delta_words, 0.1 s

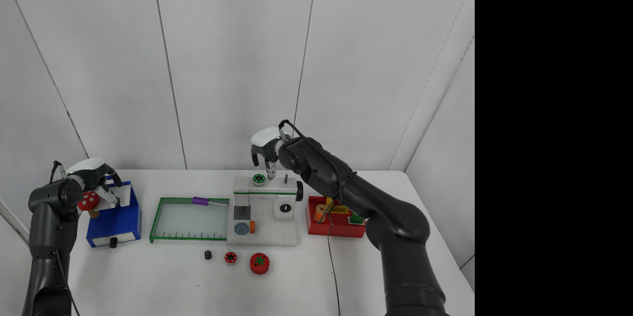R 71 607 613, -22 97 -14, -53 0 85, 53, tips -62 115 175, -56 191 167, -41 122 106, -59 127 97, -85 124 93. L -343 627 548, 32 94 8, -18 -2 98, 52, tips -5 115 188, -5 188 181, 5 124 115, 24 130 113, 45 130 116. Camera 828, -1 67 74, 100 1 0

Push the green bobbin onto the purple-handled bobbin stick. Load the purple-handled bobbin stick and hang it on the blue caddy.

R right 0 open 5t500501500i500500500r500500500l500500500 L right 31 down 13 away 13 cw 3 tipleft 3 close 3
